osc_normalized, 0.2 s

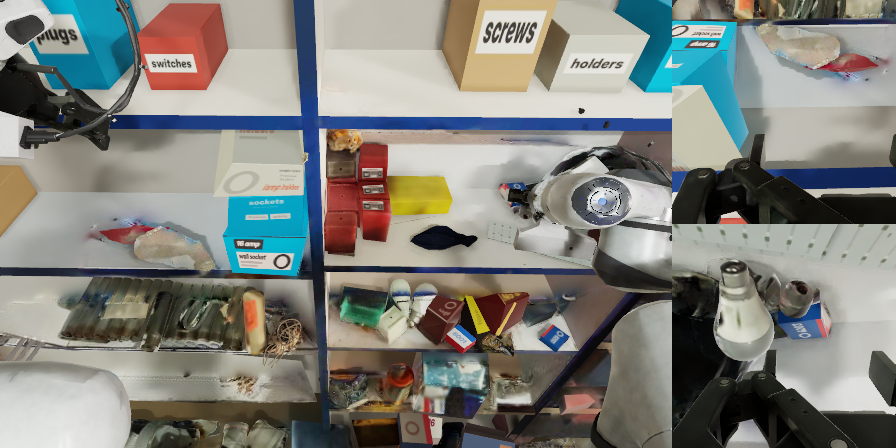R 579 -422 454, 75 -18 -63, 22 98 -3, 69. L 349 365 736, 47 2 -88, 0 100 2, 88. Camera -110 -2 1035, 72 2 -69, 2 -100 0

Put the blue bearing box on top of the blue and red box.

[0.139, 0.023, -0.048, 0.000, 0.000, 0.082, -0.57, 0.000, 0.000, 0.000, 0.000, 0.000, 0.000, -1.00]
